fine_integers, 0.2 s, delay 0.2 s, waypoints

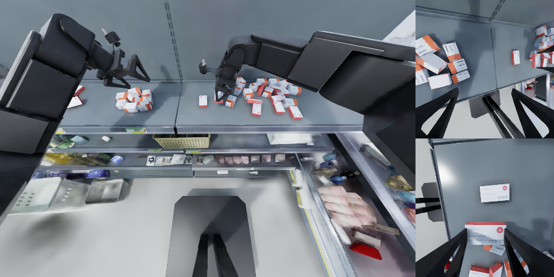R 641 -24 71, 0 26 -96, 100 -7 -2, 62. L 605 279 151, 32 -38 -87, -13 -92 36, 99. Base. Camera 216 24 409, 51 0 -86, 0 -100 0
64061,-2432,7057,-21464,-20022,-2728,6164,60549,27931,15110,27099,-931,4780,9886,0,0,0

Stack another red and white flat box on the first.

65861,4030,6572,-20819,-20530,-2739,5732,60559,27910,15146,27071,-983,4830,9885,0,0,6
